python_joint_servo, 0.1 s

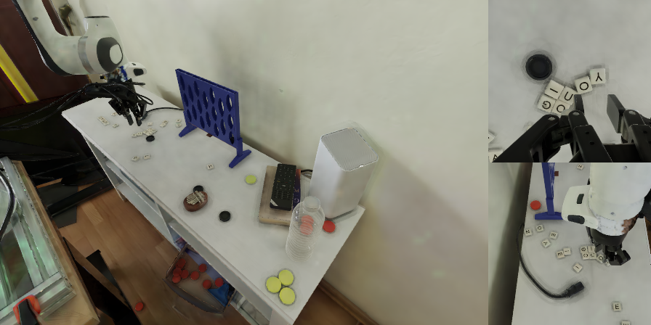R joints 19 41 8 -126 -22 164 11, 439 263 54, -1 1 -100, -59 80 1, 29. Camera 186 -575 569, 50 52 -69, 70 -71 -3
arm.servo_j([0.340, 0.719, 0.133, -2.202, -0.377, 2.868, 0.189])
arm.gripper.move(0.029)

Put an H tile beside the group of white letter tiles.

arm.servo_j([0.295, 0.655, 0.097, -2.293, -0.328, 2.909, 0.255])
arm.gripper.move(0.028)
